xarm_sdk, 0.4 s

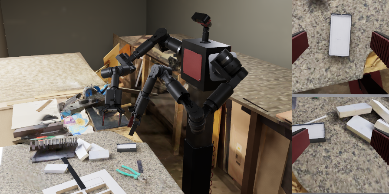R 588 159 114, 29 69 -67, 93 -37 1, 84. L 512 262 115, 37 -10 -93, -21 -98 2, 85. Camera 934 1678 846, -32 -88 -34, -94 34 0
right.set_servo_cartesian([588.4, 158.6, 114.5, 179.1, -48.2, 68.7])
right.set_gripper_position(836)
left.set_servo_cartesian([512.2, 262.2, 115.0, 178.8, -22.3, -11.6])
left.set_gripper_position(841)

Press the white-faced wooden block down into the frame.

finish()
